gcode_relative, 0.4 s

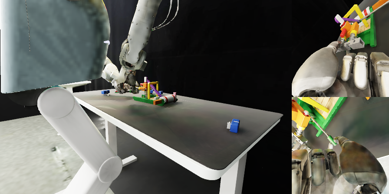R 332 -2 71, 51 5 -86, 9 -100 0, 10, tips -33 -87 197, -30 -101 197, -18 -75 101, 2 -78 93, 20 -85 82. L 458 107 71, 43 -90 1, 2 0 -100, 21, tips -45 85 194, -44 114 195, -21 77 100, 0 79 94, 18 86 83. Camera -139 -683 200, 63 75 -19, 77 -64 0

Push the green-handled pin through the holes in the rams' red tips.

T1 G91 G1 X0.0 Y0.0 Z0.0 A0.0 B0.0 C0.0 S0.0
T2 G91 G1 X0.2 Y-5.1 Z-0.2 A0.0 B0.0 C0.0 S0.0
